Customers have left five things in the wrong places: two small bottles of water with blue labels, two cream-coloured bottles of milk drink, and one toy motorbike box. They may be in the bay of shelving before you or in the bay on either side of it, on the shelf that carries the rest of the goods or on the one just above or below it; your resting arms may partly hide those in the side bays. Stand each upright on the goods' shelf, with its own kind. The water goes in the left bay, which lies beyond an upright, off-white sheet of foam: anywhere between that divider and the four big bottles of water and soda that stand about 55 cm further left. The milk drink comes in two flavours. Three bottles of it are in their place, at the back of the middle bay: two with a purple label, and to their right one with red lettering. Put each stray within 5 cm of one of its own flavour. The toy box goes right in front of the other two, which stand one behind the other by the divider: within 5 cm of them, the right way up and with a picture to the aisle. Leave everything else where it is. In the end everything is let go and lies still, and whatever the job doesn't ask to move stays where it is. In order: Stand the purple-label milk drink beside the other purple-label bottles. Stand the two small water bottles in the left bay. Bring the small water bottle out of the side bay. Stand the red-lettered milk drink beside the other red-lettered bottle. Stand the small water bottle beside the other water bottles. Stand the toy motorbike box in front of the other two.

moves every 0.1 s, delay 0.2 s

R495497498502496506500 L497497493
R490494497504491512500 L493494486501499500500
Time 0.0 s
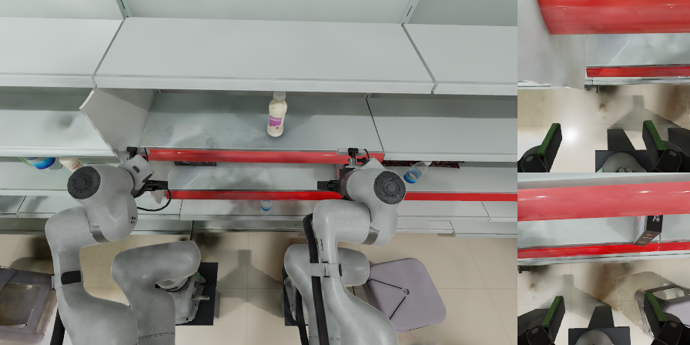C557 R572688363499586550600501500086e554680221 L413691361499588547600501501086e438679222

R484490495506487517500 L495496480499500500500
R480487494508484520500e517518496 L498497476497502501500
R477484493509482520500e515518496 L508504477491504502500
R477482493509481519500 L516511480485506503500e501488504
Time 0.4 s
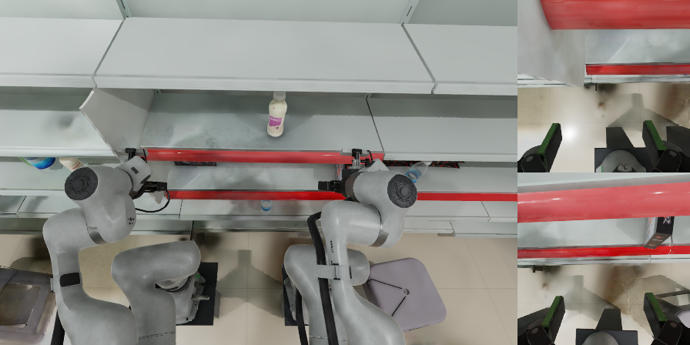C557 R570687363487584553599511506086e556681221 L413691359500589546600500501086e438680222

R477481494510481518500 L523517483480507503500e497471508
R476479495511481517500e513511499 L529520487477507502500
R474477497513480516500e512509499 L531521489475505501500
R474476499514481515500 L531521490473504500500
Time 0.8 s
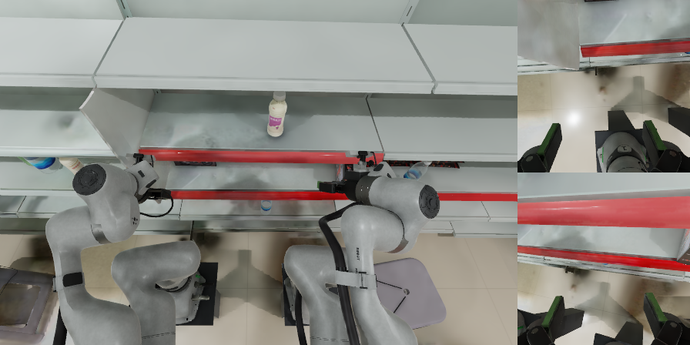C557 R564683363463574556593529524086e561685220 L416696353499594534600502497086e438679222

R475475503516482513500 L529519490472501500500
R474474508518482512500e517501502 L529518491472499500500
R472473516520481510500e525492505 L529517491472498502500
R472475524521482508500 L529516491472497504500
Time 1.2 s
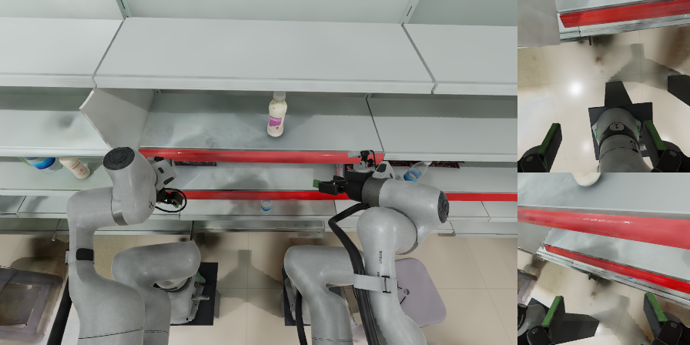C557 R556677363443560556582537544086e565687220 L424705349498599510600503492086e437666227

R477481534519483505500 L529513491474498506500
R479484542517483504500e553453527 L528511492476498508500
R483488539513485503500e548450530 L524507493481499507500
R487492544511486500500 L526507493481499509500
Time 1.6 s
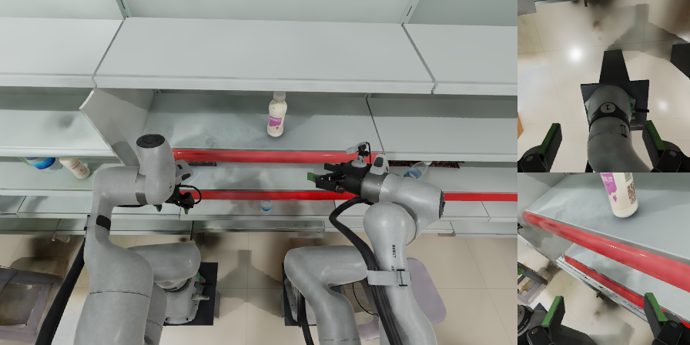C557 R549670369430544556570531564086e574684222 L431712346492598485599507493086e436650237

R492493548510488498500 L528508492481499511500
R497494538508491498500 L523504494485499509500
R497494539507491498500 L525505496486500512500
R497494540508491498500 L527505496485500514500
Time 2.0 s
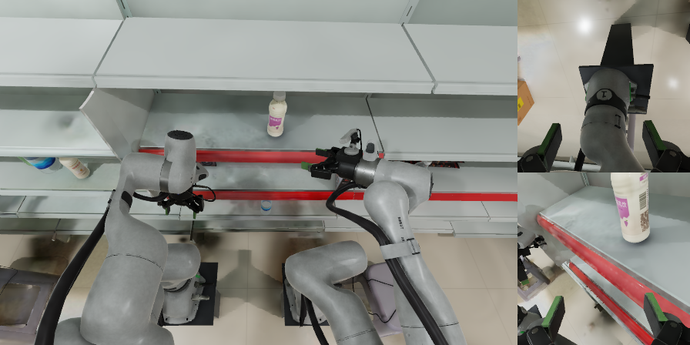C557 R544668380422537550560523576086e589673230 L436717343482593468598516491086e437639248

R497494542509492498500 L532506497486501518500
R496495543509492498500 L535507499487502521500
R495496541508493498500 L538506502490504523500
R495496539508493498500 L539505505493505524500
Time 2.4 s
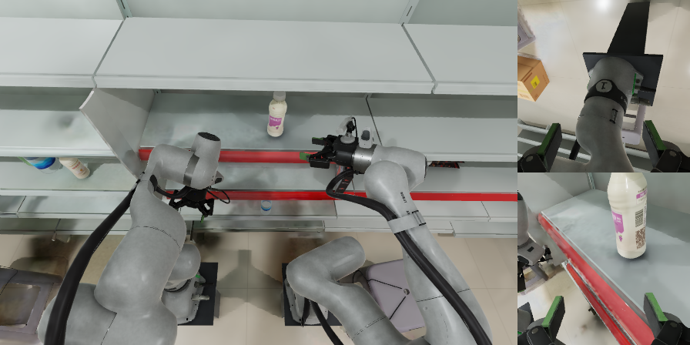C557 R543667390419536546554516583086e600664241 L442720341467584457594530488086e440632259

R495496535508494498500 L538503509497506524500
R495497533507495498500 L535502512501507525500
R495497530507496498500 L534501515505507524500
R495497528506496498500 L534500516508507523500
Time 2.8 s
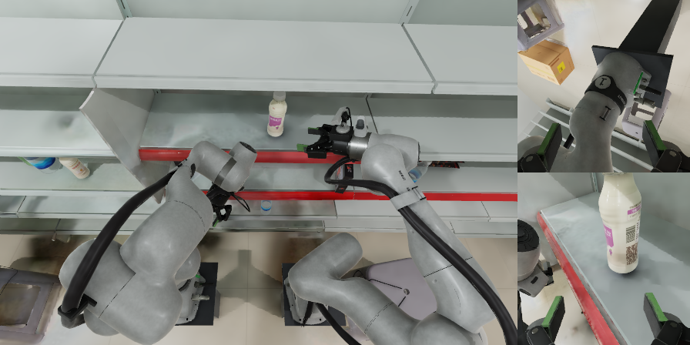C557 R540667400416534542548509587086e608657254 L454725341443571457582554481086e444625275

R494498525506497499500 L534500518512506520500
R494498523505498499500 L534500519514505519500
R494499521505498499500 L533500521517504516500
R494498520504498499500 L532500522519502514500
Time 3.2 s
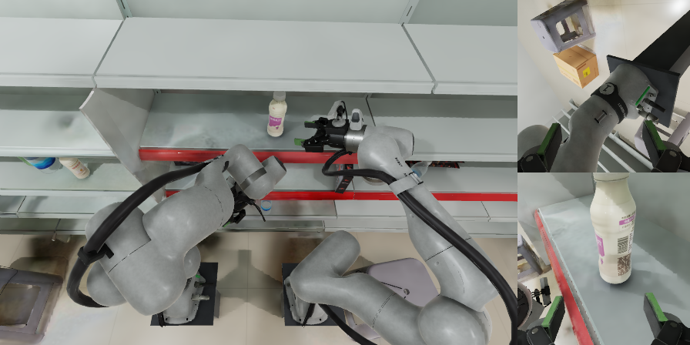C557 R538667405415534541545505589086e611653261 L462726344428562469568571482086e446622288

R495498518504499499500 L531500522521501511500
R496498517504499500500 L530501522522500508500
R498498513503499500500 L530502523523500506500
R500498510 L530503523524500505500
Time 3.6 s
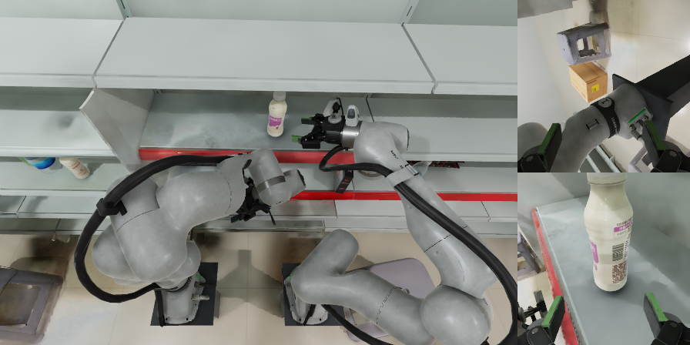C557 R536667409415534540543502590086e613651266 L471728349419556485557582496086e447622303

R502497508 L532506522525500504500
R502497507 L534509521525499503500
R502497507 L535514522525499503500
R501498506 L536518523525498503500
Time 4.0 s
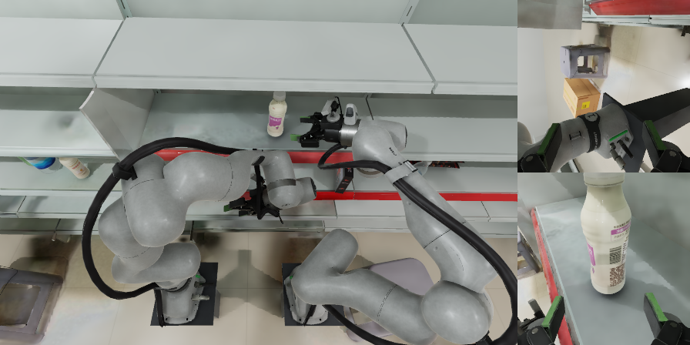C557 R536667410415534540543502590086e613651268 L478730355417555500554582517086e446624319

R500499504 L537524522523498503500
R500500503 L538528521522497503500
L534526518519497503500
L533528516517497503500
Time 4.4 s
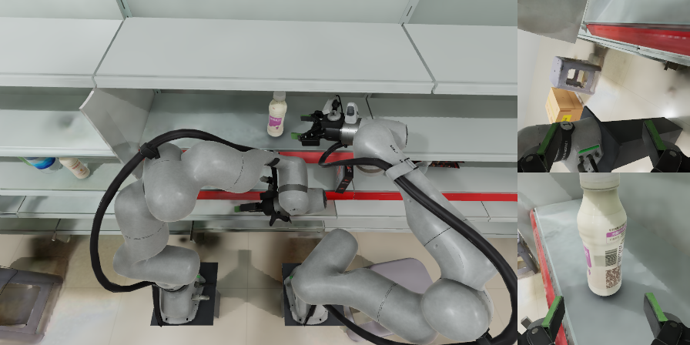C557 R536666412415533540543500590086e613650269 L489737361416552515553575539086e453632335

L533530515516497503500
L534531515517498503500
L526521512513498502500
L527522510512498502500
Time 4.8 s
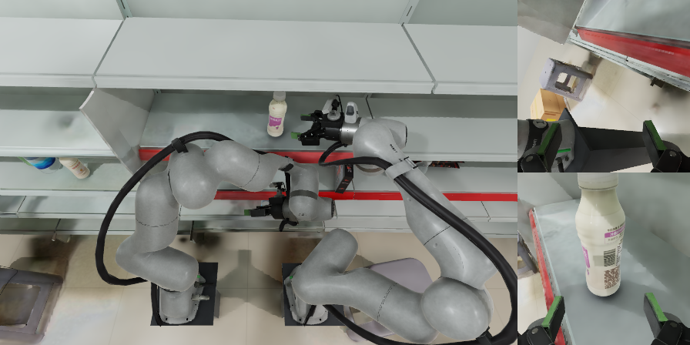C557 R536666412415533540543500590086e613650269 L497746364415549520552570550086e461640343

L528524511513498502500
L532528513515498502500
L526521510512499502500
L527524508512499502500
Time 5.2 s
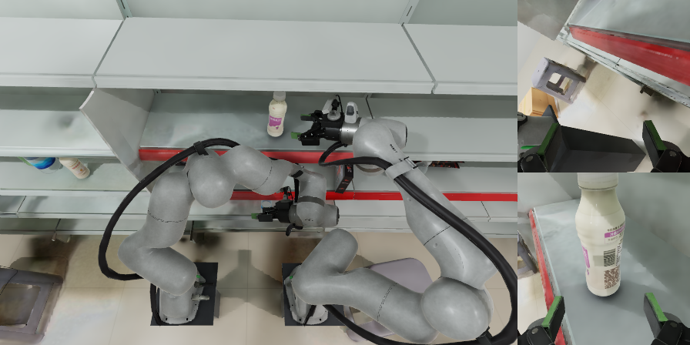C557 R536666412415533540543500590086e613650269 L504755365415546524551564558086e471649347

L528526508513498501500
L531530510515498501500
L525521508512498501500
L525524508512498501500
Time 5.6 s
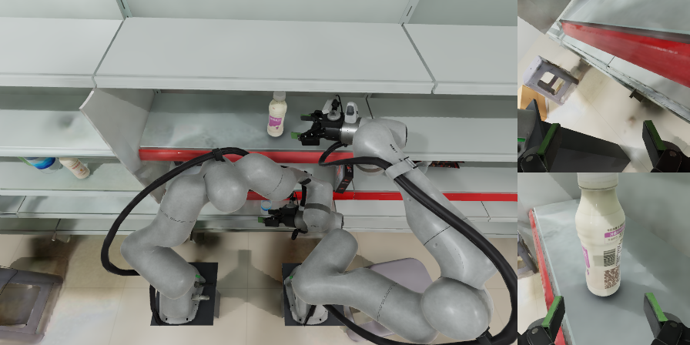C557 R536666412415533540543500590086e613650269 L510764366414543528550557565086e479658347

L526527508513498500500
L529531510514498499500
L524523508512498499500
L523526509512499499500
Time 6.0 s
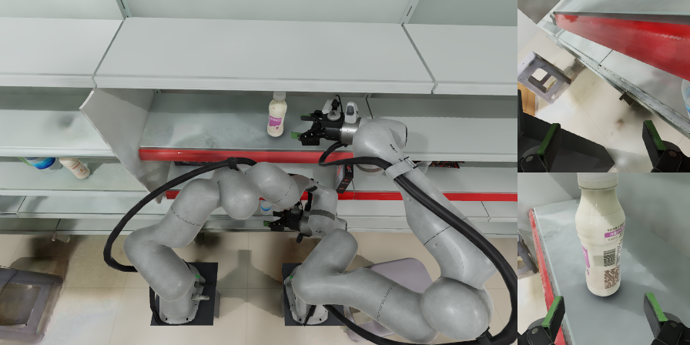C557 R536666412415533540543500590086e613650269 L517774367414541531549550571086e487668346

L524529512514499498500
L526535515515499498500
L521527512512500498500
L520530516513501497500
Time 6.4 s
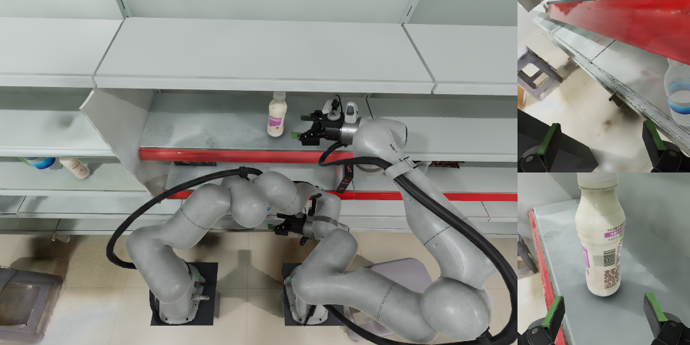C557 R536666412415533540543500590086e613650269 L522783368414539534549542576086e493677343

L519532521514502497500
L520536526515503496500
L518539529516505496500
L516540531517506496500
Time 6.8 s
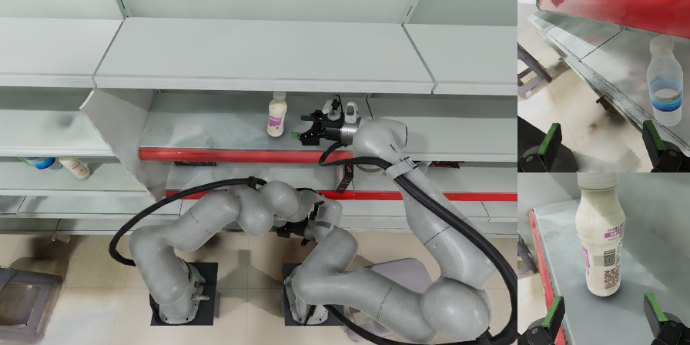C557 R536666412415533540543500590086e613650269 L526793373416536540551531580086e498688340

L514535529516506496500
L512531529515507496500
L511526528514507497500
L510522526512507497500e508524485
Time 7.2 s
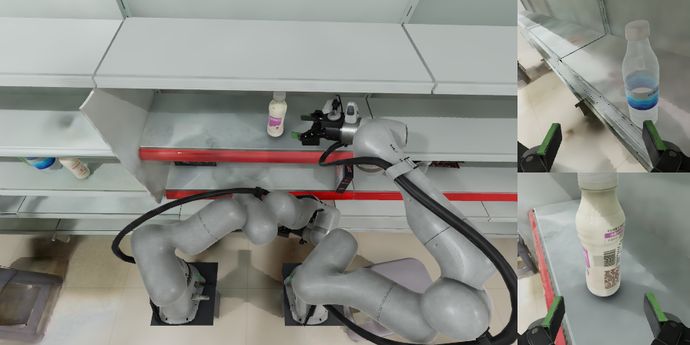C557 R536666412415533540543500590086e613650269 L528804379419533549556520580086e501697337

L509516521510505497500e507518486
L509512519509505497500
L509508516508505497500
L509507515507505497500
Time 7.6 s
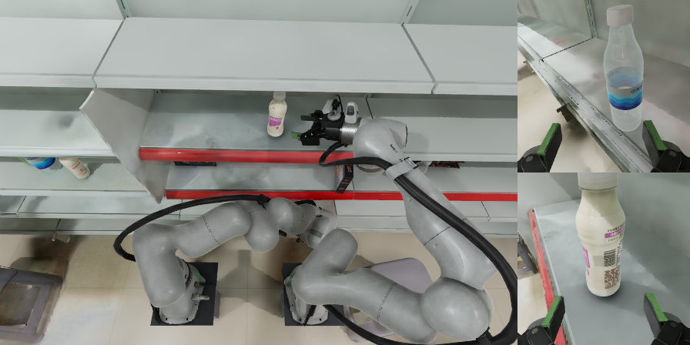C557 R536666412415533540543500590086e613650269 L528811386422529556561511579086e502703334

L508506515507504498500
L507506514506504498500
L507506513506504498500
L508506512506504497500
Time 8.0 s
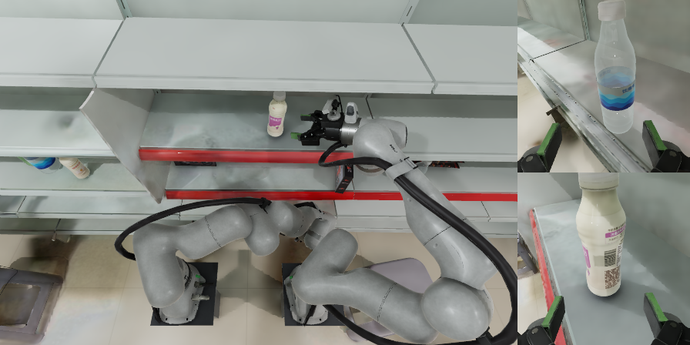C557 R536666412415533540543500590086e613650269 L528813389424527560563507577086e503706333

L508505511505504497500e504506489
L508503509504503498500e504504490
L508500506503502498500
L507500502502501498500
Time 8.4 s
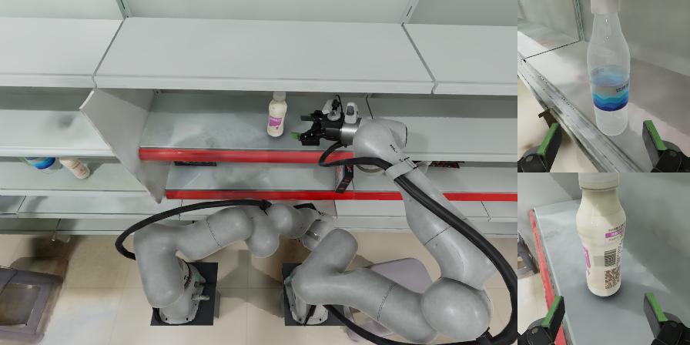C557 R536666412415533540543500590086e613650269 L529815392427525563566504575086e503708332

L506500501
L505500501
L505500501
L504500500
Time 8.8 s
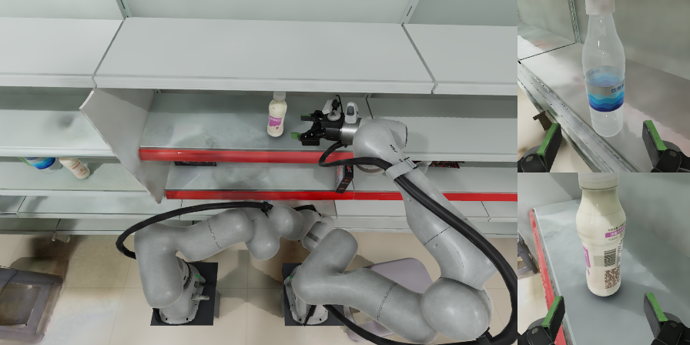C557 R536666412415533540543500590086e613650269 L529815392428524565567502574086e503708331

L503500500
hold
hold
hold
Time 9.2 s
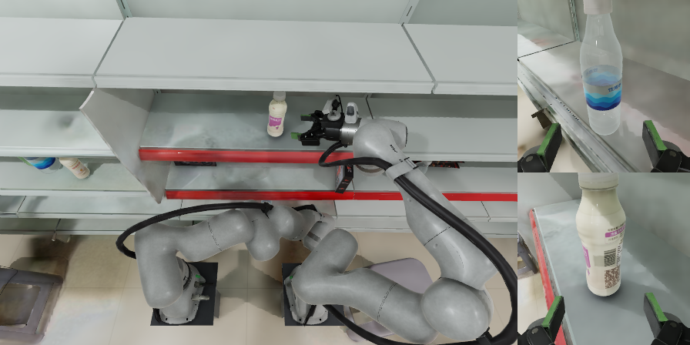C557 R536666412415533540543500590086e613650269 L531815392428525565567501574086e503708330

hold
R493501503501500501500 L494503504
R487502506501499502500 L489506508
R477504510502499503500 L482508514500501499500
R469504514502498503500 L475509518
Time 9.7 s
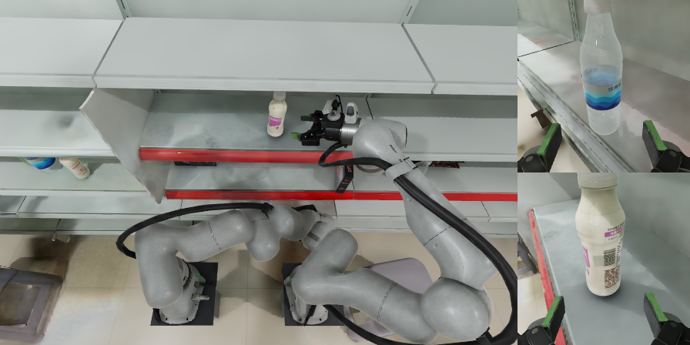C557 R536667412415533541543500590086e614650269 L530816393428525565567500574086e503709330

R466504515502498502500 L471506520
R469504515 L472502520
R474504515 L477498518e497480508
R482503512 L485494513e500480503
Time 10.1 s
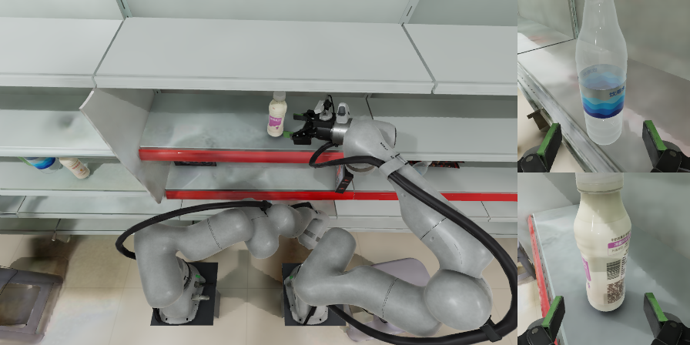C557 R529668415414530541543501590086e616650274 L524820398427525564566499575086e502709332

R485503512 L488491508
R488502511 L489490504
R488501511 L489491502
R488501511 L488492502
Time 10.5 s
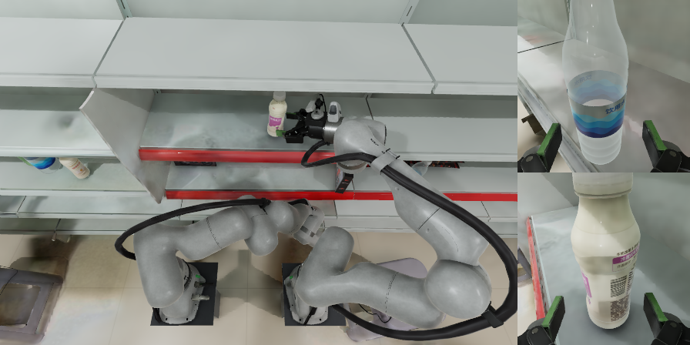C557 R523669417414530540543502590086e617648280 L520821403428525565567499574086e502708334

R488501511 L487493502
R488501511 L487493503e502481499
R489500511 L488493502e502482498
R491499510 L491492500
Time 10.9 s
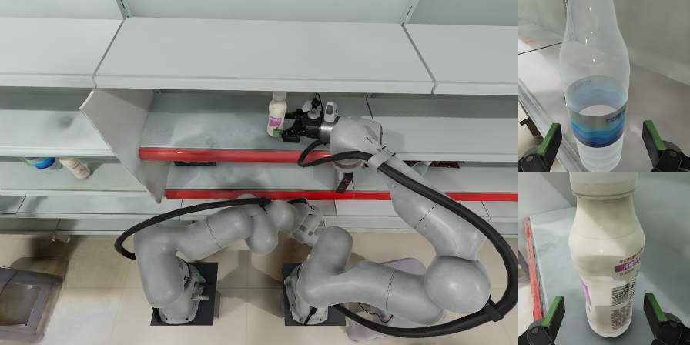C557 R521669418414530540543502590086e617648282 L518821405428525565567499574086e502707335

R494499510 L493491497
R496498509 L495491496
R497498509 L495492496
R497498509 L495492496
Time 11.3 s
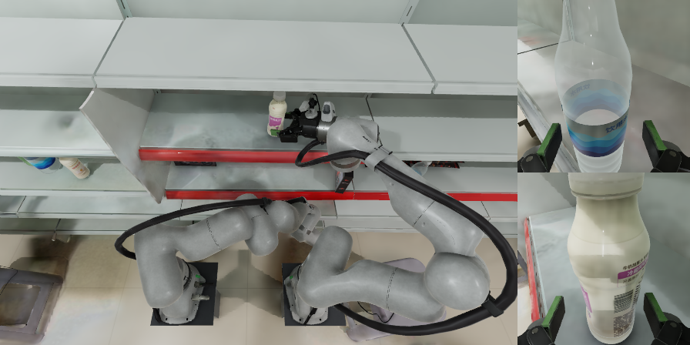C557 R519670418414530540543502590086e617647283 L517821407429525565567499574086e502706334

R497498509 L494493496
R496498508 L494495496
R497499505 L494499497
R498500503 L496501498
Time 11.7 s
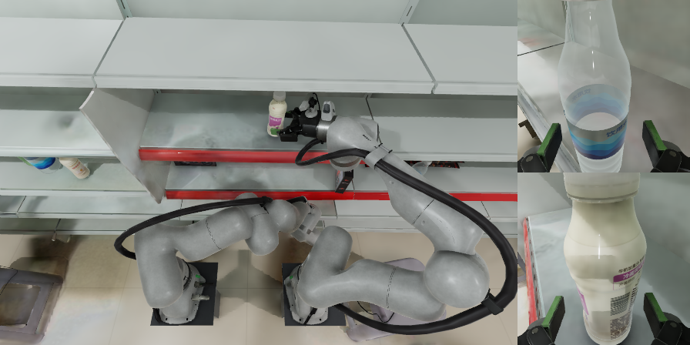C557 R519669420413530540542500591086e617646285 L517819406429526566568499574086e502704334

L498502499
L500502501
L501501501
R501499498 L502501502
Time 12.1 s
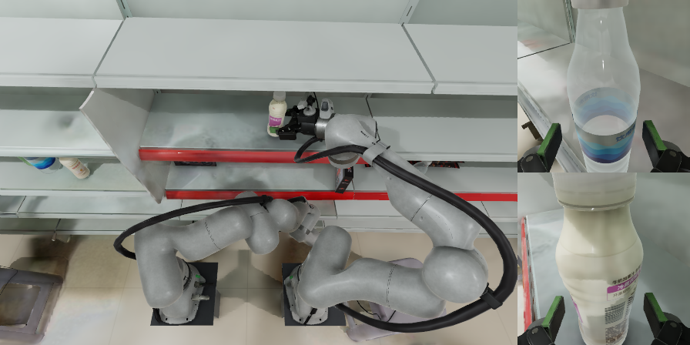C557 R518669421414531540542500591086e616645286 L515819405429525565568500574086e502702334

R501499498 L502501502
R501499498 L502501501
R501499498 L502501501
R501499498 L502501501
R501499498 L502501501
R501499498 L501501501
R501499498
R501500498
R500500498
R500501498
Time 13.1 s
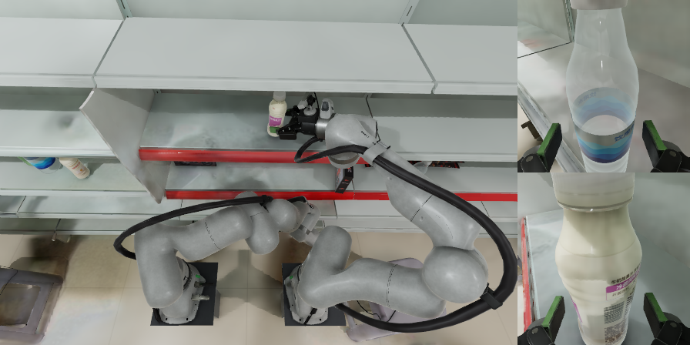C557 R518669421414530540542500591086e616645286 L516819405429526566568500574086e502702334

R500502498
R500502498
R500502498500499500460 L500502501499500501460
R500502498500499500460 L500502500499500501460
R500501498500499500460 L500502500499500501460
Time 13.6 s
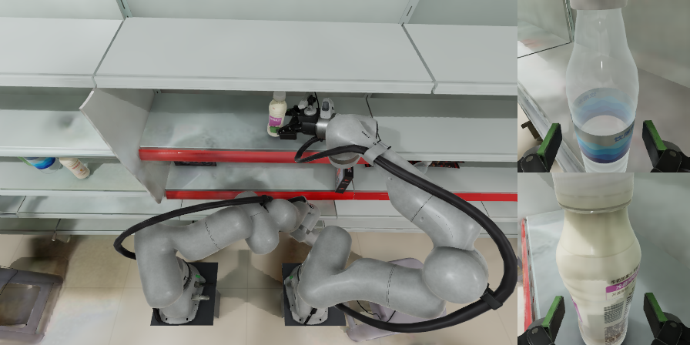C557 R518669421414530540542500591084e616646286 L516819406429526565568500574084e502702334

R500501499500499500460 L501501500499500501460
R500500499500500500460 L501500500499500501460
R500501500500500500460 L500500499499500501460
R500501500500500500460 L500500499500500500460
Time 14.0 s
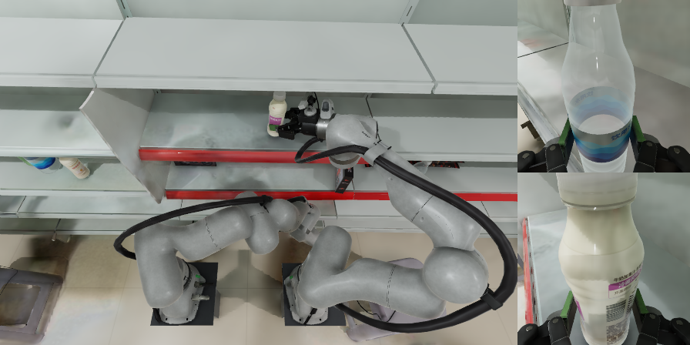C557 R518669421413530540542500591061e616646286 L516819406429526565568500574058e502702334

R500501500500500500460 L500500499500500500460
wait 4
R500497500 L500496499
R500493500 L500493499
R500487500 L500486499
R500481500 L500480499
R500481500 L499480499
R500481502 L499480500e502481495
